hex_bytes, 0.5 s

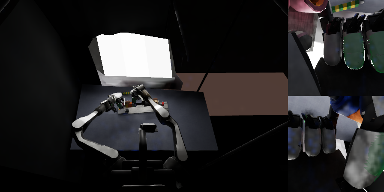R -74 1200 691, -45 73 -52, 6 -55 -83, 41, tips 29 107 71, 31 39 76, 19 75 5, 35 73 -7, 50 72 -24. L -165 1203 680, 82 57 -3, -10 20 97, 34, tips 39 -108 66, 38 -48 69, 19 -76 8, 34 -74 -5, 46 -74 -24. Camera 1294, 1 84 54, 100 -1 0

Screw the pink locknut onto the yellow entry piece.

8117F77F67EE7FD7EFAF88008008008008008008008008008008008008008008007F57F481263A7EEA44C8E800800800800800800800800800800800800800800800
